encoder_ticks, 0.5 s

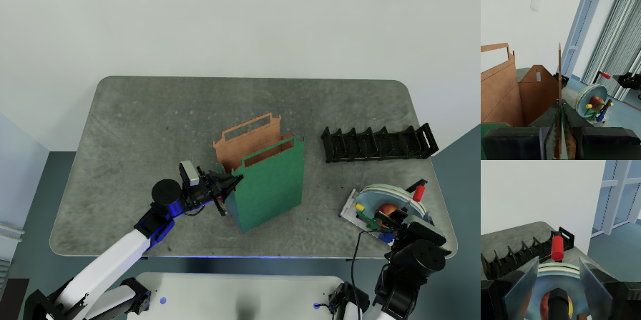R joints -31 28 40 -24 0 2, 219 -437 283, 82 -52 -23, -54 -84 -1, 44. L joints -35 70 47 22 28 -16, 289 13 303, 47 -88 -3, -83 -45 31, 2. Camera 15 13 959, 44 -1 -90, 2 -100 2
1690,2364,2500,1780,2049,2066,44,1651,2843,2578,2297,2361,1867,2

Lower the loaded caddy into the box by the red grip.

1688,2361,2500,1791,2053,2062,44,1442,2805,2495,2358,2152,2063,0
